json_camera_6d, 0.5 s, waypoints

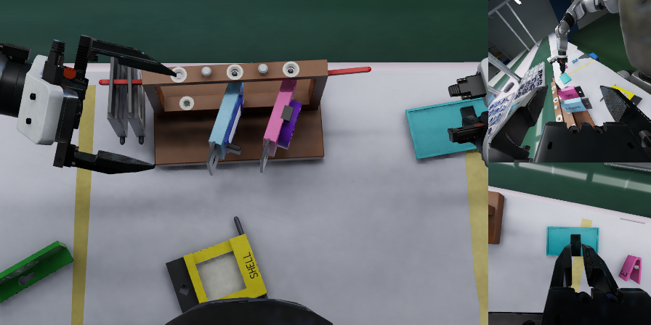R 258 -44 815, -9 -28 96, 98 -19 4, 14. L -82 -37 650, 96 20 21, -25 95 21, 82. Camera 847, -1 -22 -98
{"right": {"position": [0.258, -0.044, 0.815], "rotation": [-0.174, -0.941, -0.290, 0.981, -0.192, 0.038], "gripper": 0.014}, "left": {"position": [-0.082, -0.037, 0.650], "rotation": [0.158, 0.249, -0.956, -0.248, 0.947, 0.205], "gripper": 0.082}}

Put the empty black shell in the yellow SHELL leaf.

{"right": {"position": [0.110, 0.043, 0.803], "rotation": [-0.641, -0.688, -0.341, 0.673, -0.717, 0.182], "gripper": 0.008}, "left": {"position": [-0.082, -0.037, 0.650], "rotation": [0.157, 0.250, -0.955, -0.248, 0.946, 0.207], "gripper": 0.082}}
